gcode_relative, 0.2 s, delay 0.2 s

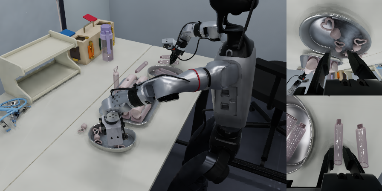R 310 -343 14, 38 12 -92, 32 -95 1, 20. L 321 263 40, 21 -31 -93, 82 57 0, 41. Camera -73 907 735, 32 -75 -58, -92 -40 0

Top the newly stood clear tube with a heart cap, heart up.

T1 G91 G1 X0.0 Y0.0 Z0.0 A0.0 B0.0 C0.0 S8.8
T2 G91 G1 X1.2 Y-2.2 Z-6.3 A-0.1 B-0.1 C0.1 S39.9
